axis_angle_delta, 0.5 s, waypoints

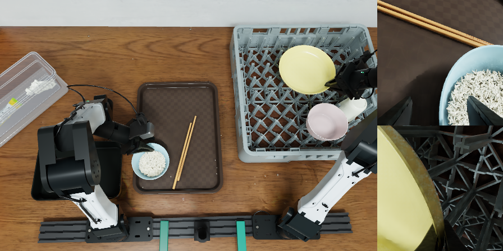R 436 -423 126, 33 41 -85, -52 -68 -52, 5. L 263 164 53, -12 -76 -64, -98 -3 21, 42. Camera 9 46 907, 35 -1 -94, -1 -100 0

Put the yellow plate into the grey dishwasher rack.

right position: -0.2 0.1 -0.1; rotation: 0.21 0.98 0.00 0.7; gripper: 2.1
left position: -0.1 0.1 -0.7; rotation: -0.01 1.00 0.00 1.6; gripper: 3.7
